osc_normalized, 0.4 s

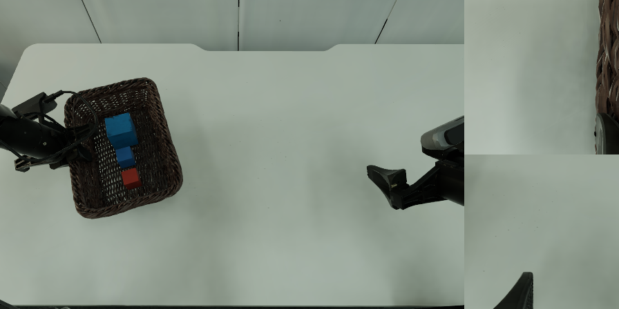R 231 -203 239, 69 31 -66, 40 -92 -1, 99. L 328 354 100, 23 -26 -94, 27 -91 32, 11. Camera 5 62 672, 49 -1 -87, -3 -100 0

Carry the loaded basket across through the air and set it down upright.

[0.000, 0.000, 0.000, 0.000, 0.000, 0.000, -0.99, -0.008, 0.155, -0.239, -0.004, 0.007, -0.004, 1.00]
